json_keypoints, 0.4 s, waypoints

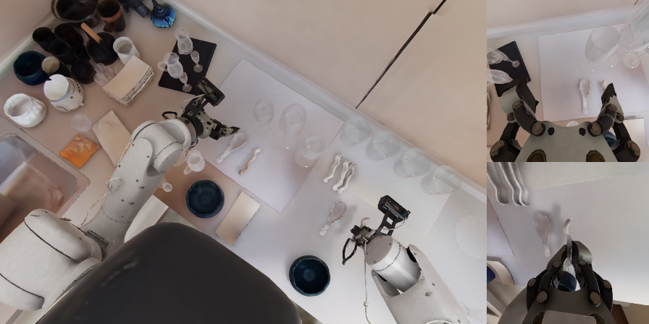R 424 -252 58, 29 13 -95, -3 -99 -14, 8. L 458 258 150, 80 -8 -60, -13 -99 -3, 121. Camera 202 -4 955, 21 15 -97, 59 -81 0
{"right": {"points": [389.5, -266.9, 172.1, 424.1, -237.9, 60.1, 423.4, -265.6, 56.2]}, "left": {"points": [362.0, 268.4, 222.0, 448.8, 188.8, 148.1, 466.7, 328.2, 152.6]}}

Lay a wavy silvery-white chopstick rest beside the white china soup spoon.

{"right": {"points": [388.0, -267.4, 149.1, 422.0, -242.2, 36.4, 421.5, -262.0, 33.6]}}
